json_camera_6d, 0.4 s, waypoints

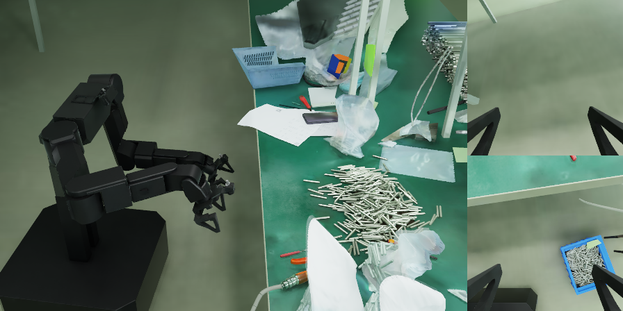R -44 194 1715, 49 76 43, -15 56 -81, 99. L -16 104 2456, 83 47 30, -13 68 -72, 99. Base. Camera 1212, 0 -83 -56
{"right": {"position": [-0.044, 0.194, 1.715], "rotation": [0.855, -0.337, -0.394, -0.154, 0.560, -0.814], "gripper": 0.099}, "left": {"position": [-0.016, 0.104, 2.456], "rotation": [0.548, -0.555, -0.625, -0.127, 0.684, -0.718], "gripper": 0.099}, "base": [0.000, 0.000, 0.000]}

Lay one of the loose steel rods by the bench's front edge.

{"right": {"position": [-0.044, 0.194, 1.715], "rotation": [0.855, -0.337, -0.394, -0.154, 0.560, -0.814], "gripper": 0.099}, "left": {"position": [-0.016, 0.104, 2.456], "rotation": [0.548, -0.555, -0.625, -0.127, 0.684, -0.718], "gripper": 0.099}, "base": [0.020, 0.001, 0.021]}
